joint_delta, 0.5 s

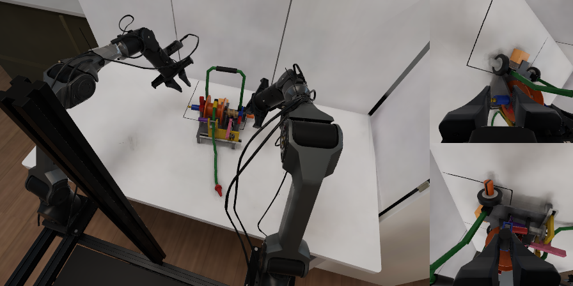R joints 10 115 -86 33 48 72, 447 -137 144, 25 47 -85, -94 -8 -32, 15. L joints -12 126 -110 -26 63 -33, 484 112 152, 18 -47 -86, 44 -75 50, 30. Camera -159 -195 799, 55 16 -82, 29 -96 0

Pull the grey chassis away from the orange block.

R500500500500500500485 L509556452431526307501
